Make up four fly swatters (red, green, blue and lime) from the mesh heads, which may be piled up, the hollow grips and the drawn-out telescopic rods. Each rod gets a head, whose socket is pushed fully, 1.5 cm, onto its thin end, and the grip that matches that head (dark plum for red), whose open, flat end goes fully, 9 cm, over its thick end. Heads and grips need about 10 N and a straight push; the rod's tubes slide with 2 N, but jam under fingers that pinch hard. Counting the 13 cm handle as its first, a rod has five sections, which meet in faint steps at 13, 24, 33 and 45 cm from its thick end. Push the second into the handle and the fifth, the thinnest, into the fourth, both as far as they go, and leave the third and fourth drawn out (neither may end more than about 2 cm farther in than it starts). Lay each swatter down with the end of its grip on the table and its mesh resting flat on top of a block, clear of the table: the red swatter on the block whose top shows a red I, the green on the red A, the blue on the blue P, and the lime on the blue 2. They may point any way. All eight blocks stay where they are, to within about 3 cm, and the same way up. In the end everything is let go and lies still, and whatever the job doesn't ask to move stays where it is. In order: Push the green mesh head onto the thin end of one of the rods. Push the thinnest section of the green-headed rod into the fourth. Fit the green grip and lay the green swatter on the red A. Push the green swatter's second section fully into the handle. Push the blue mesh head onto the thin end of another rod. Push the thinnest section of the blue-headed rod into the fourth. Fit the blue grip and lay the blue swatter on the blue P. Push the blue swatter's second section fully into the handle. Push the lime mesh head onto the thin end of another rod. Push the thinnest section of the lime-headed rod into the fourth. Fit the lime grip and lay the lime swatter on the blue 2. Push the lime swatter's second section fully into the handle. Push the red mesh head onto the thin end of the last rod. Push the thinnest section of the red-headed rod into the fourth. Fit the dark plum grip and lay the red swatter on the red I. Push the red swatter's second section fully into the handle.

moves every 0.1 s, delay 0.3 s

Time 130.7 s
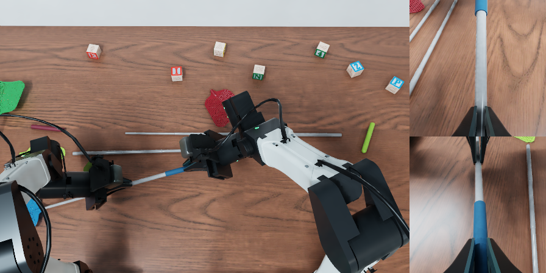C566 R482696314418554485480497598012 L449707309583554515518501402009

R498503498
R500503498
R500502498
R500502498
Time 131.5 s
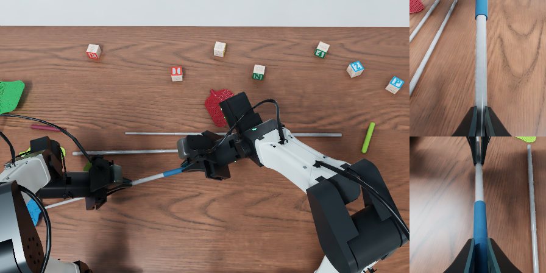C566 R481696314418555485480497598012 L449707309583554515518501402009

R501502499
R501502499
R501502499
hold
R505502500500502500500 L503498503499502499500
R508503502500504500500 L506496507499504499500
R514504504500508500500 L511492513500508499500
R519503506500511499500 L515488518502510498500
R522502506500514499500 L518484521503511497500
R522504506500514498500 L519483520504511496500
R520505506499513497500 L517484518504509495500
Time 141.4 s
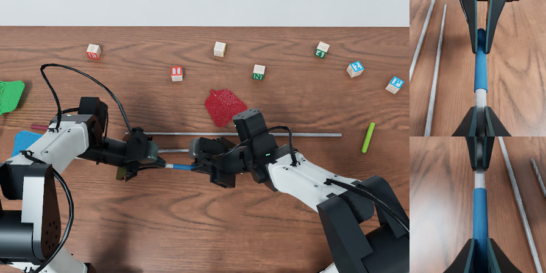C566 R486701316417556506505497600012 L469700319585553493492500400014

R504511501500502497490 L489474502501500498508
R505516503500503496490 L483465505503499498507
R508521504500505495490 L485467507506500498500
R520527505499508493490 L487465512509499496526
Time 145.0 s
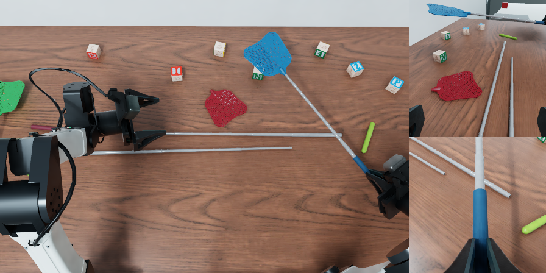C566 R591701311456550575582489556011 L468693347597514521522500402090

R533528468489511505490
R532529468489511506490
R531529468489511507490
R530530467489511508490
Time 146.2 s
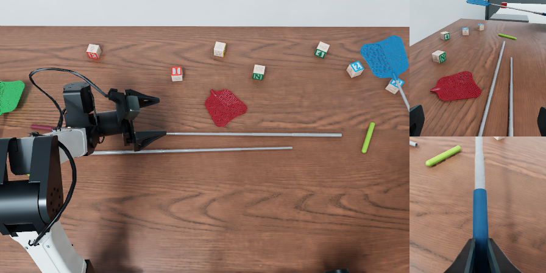C566 R633701294487550586596484523011 L468693347597514521521500402090

R503539478491507512490
R497540481491506512490
R493541483491504511490
R491543484491504511490
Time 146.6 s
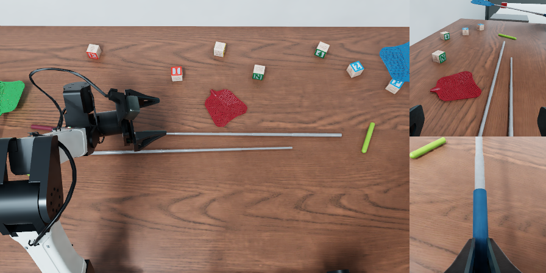C566 R638704291491549587597486518011 L468693347597514521521500402090

R489543484491503512490
R487543483491503512490
R487544483491503512490
R488543483491503511490
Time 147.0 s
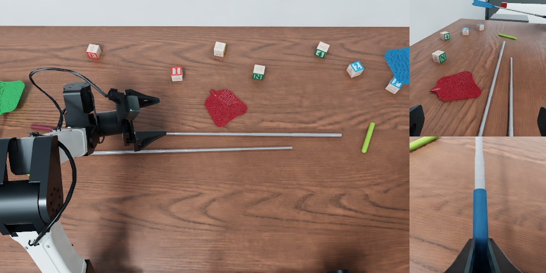C566 R639707291492549587597485517011 L468693347597514521521500402090

R486540484491503511490
R486537484491503511490
R485535484491503511490
R484535484491503512490
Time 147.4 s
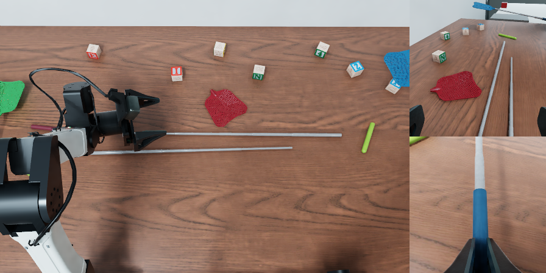C566 R640710291492549587598486517011 L468693347597515521522500402090

R484535484491503512490
R484536484491503512490
R484532485491503511490
R488524489492501508490
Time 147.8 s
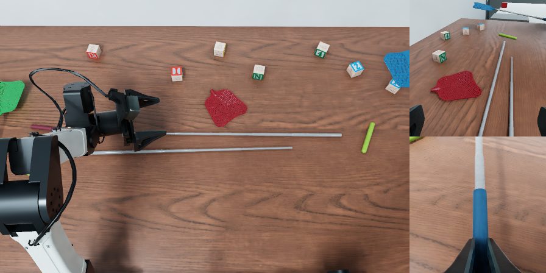C566 R640710290492549587598487517011 L468693347597515521522500402090

R494513493494501504490
R497507496496500501490
R498503498
hold
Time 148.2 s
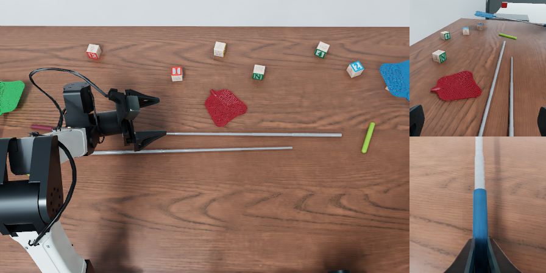C566 R637718287490553584599496515011 L468693347597515521522500402090

hold
hold
hold
hold
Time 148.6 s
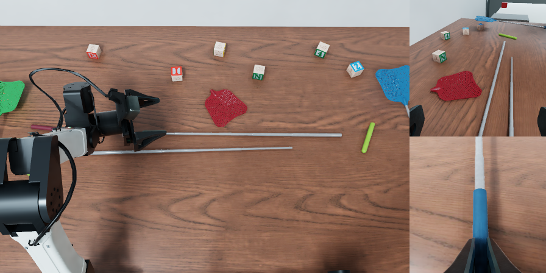C566 R636719287489555583599497515011 L468693347597515521522500402090

R503501502
R506502504499500499490
R506503504
R507505505498500500490
R509506505
R509505506
R509504506499498498490
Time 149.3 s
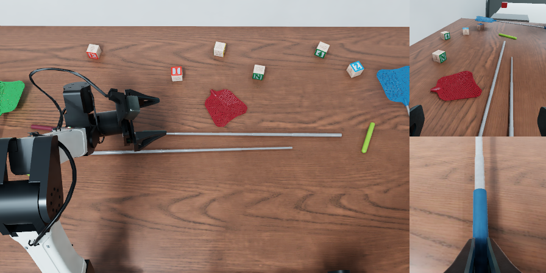C566 R637719287490556582599498514011 L468693347597515521522500402090

R508504506499498497490
R507503506499498497490
R506502506499498497490
R505501506500498498490
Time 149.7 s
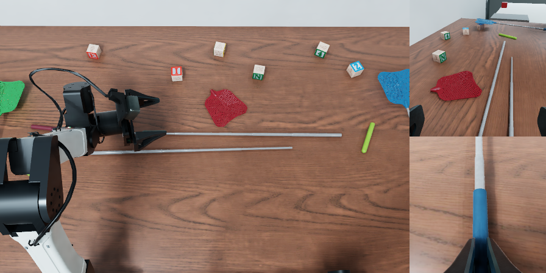C566 R637721286489556582599499513011 L468693347597515521522500402090

R505501506500498498490
R505500506500498498490
R505500506500498498490
R505501506500498498490
R503501504
R501501502
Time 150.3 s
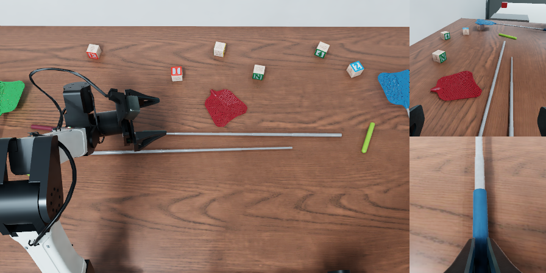C566 R638722287489557582599499514011 L468693347597515521522500402090

hold
hold
R500500501500499499519
R500500501499499499519
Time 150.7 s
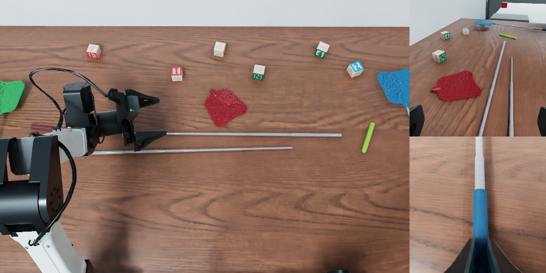C566 R639722288489557582599498514011 L468693347597515521522500402090

R500500500499500500515
R501499498
R501499497
R501499497
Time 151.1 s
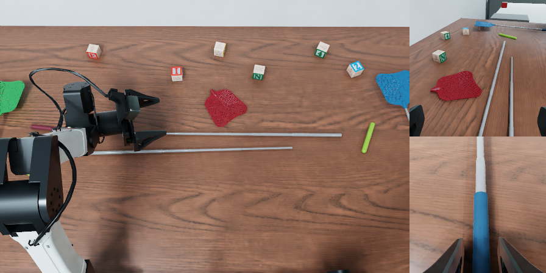C566 R639722289488557582599498516029 L468693347597515521522500402090

R501490497 L490501500495493500500
R500480498 L480502499490487500500
R499466500 L473503496485482500500
R498452501501500497500 L467497498484479500500
R501457501501501496500 L474492502490484500500
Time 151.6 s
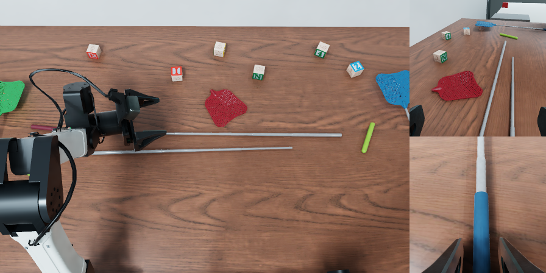C566 R638722289487557581599499516030 L467695347596516524524497403090

R489468507501496496500 L476492502491485500500
R474478513501491499500 L476495500490484501500
R469483514501490499500 L476494499491485501500
R464488516501488498500 L477494500492485501500
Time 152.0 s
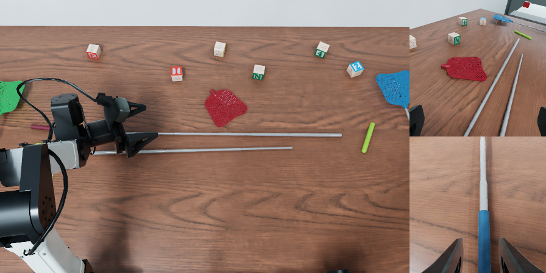C566 R637712289488557581599498516030 L460697346591520536540483410090

R458492515501488499500 L477496499492485501500
R452495517500487499500 L476497498491485500500
R464495511500490499500 L481496499494488500500
R465495511500490499500 L481495499494488501500
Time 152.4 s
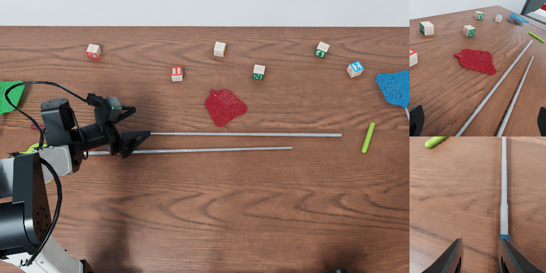C566 R628709294479557579596498527030 L454697345585526546552474418090

R462496512500490500500 L479496498492487501500
R452497515500487500500 L476495498492485501500
R465496510501491500500 L480495499495488501500
R466497510501491499500 L481496498494488501500
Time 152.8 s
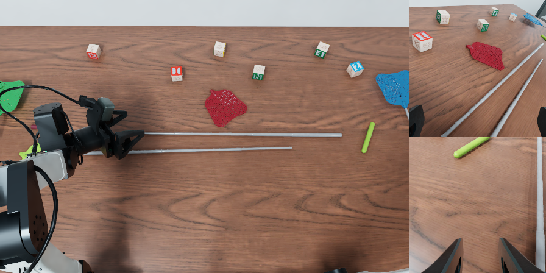C566 R617708299470557576593499538030 L449698344580531552560466428090

R463497511501490499500 L479497497493487501500
R454497515501487500500 L476496497492485501500
R467496510501491500500 L480495499495488501500
R467497510501492500500 L480496498495488501500
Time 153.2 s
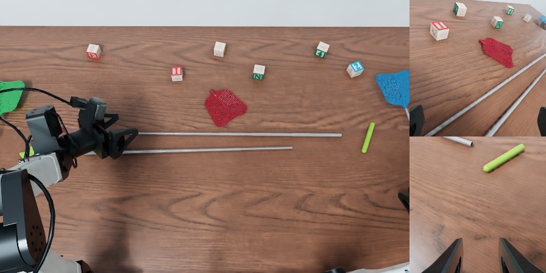C566 R606708304460557572588500548030 L444698344573536557568461438090

R463496511501491500500 L479497497493487501500
R454496514500489501500 L476497497492485501500
R466496509500493502500 L480495499496488502500
R466496509500494503500 L479495499496488502500
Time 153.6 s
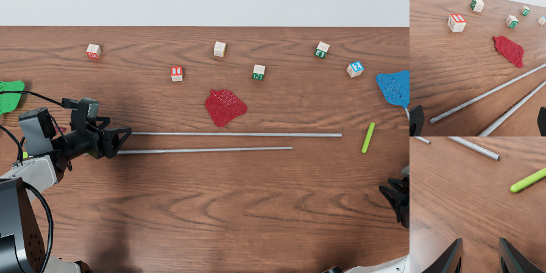C566 R596709309453557567581498559030 L439699343567542561574456449090

R463497510500493503500 L478496498494487501500
R454496513499490503500 L475495498493485502500
R465495508499493504500 L480493500496488502500
R466496508499494504500 L478491502496488502500
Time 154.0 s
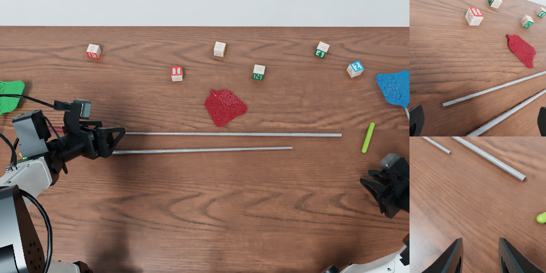C566 R585709313446558561573497568030 L435700342560548564579452462090

R463497509500493504500 L476491501495487502500
R454496512499490504500 L472489503495485503500
R465495506499494505500 L476484508500488504500
R466495506499494505500 L476484508499488504500
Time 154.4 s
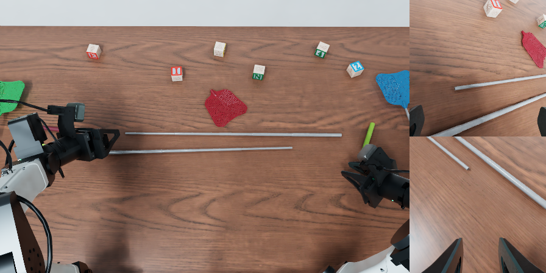C566 R575709319440558555565496576030 L431703339553556563582448476090

R463495508499493504500 L475486506497486503500
R454495511499490504500 L471486505496485503500
R466495506498494505500 L475484507499488503500
R468496505497495505500 L475484507499487504500
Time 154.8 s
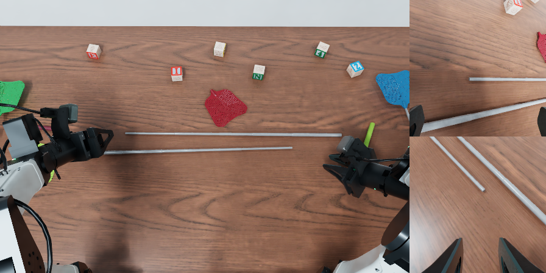C566 R564709323434558548556496582030 L427703338546562564585448489090

R465496509498493504500 L474485506497486504500
R457496512498490504500 L471485505496485504500
R469496509498494504500 L474484506499488504500
R471497511498494504500 L474485506498487504500
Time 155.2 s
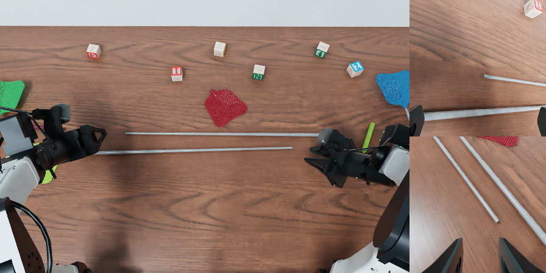C566 R553709327429557541548497588030 L422703337539568562586449503090

R468497513497493504500 L474487504497486503500
R460498516498490503500 L470487504496484504500
R471498511498493503500 L475487505498487504500
R471498510498493503500 L474488505497487504500
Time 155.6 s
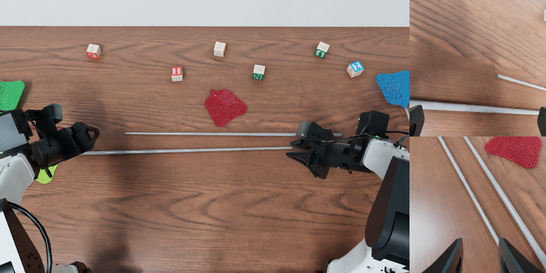C566 R542708331424557533538498592030 L417703337531573560585450516090

R468498513498492503500 L473489503495486503500
R459498515498489503500 L470491503494485503500
R470498510498493502500 L474493504496487503500
R471498509498493502500 L474495503495487503500
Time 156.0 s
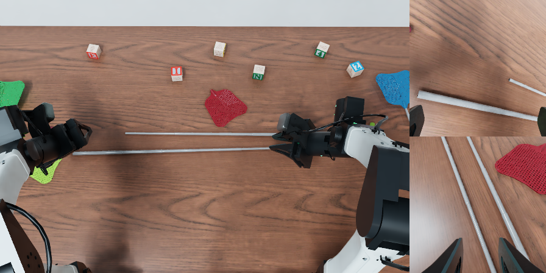C566 R532708336421556524528498596030 L413702336524578557584453529090

R468498511497492502500 L473494501494486503500
R460498514497489502500 L470494502493484503500
R471499508497492502500 L474494503496487503500
R472499508498492502500 L474494502496487503500
